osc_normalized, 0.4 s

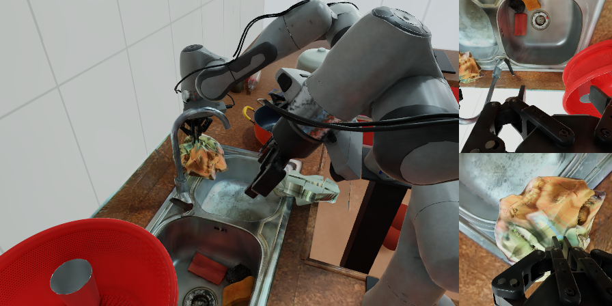R 694 -92 112, 2 3 -100, 74 67 4, 9. L 351 358 393, 48 -3 -88, 0 100 -3, 87. Camera 250 799 793, 26 -75 -60, -94 -33 0

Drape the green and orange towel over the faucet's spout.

[-0.083, -0.075, 0.380, 0.001, -0.001, 0.510, 0.99, 0.000, 0.000, 0.000, 0.000, 0.000, 0.000, -1.00]
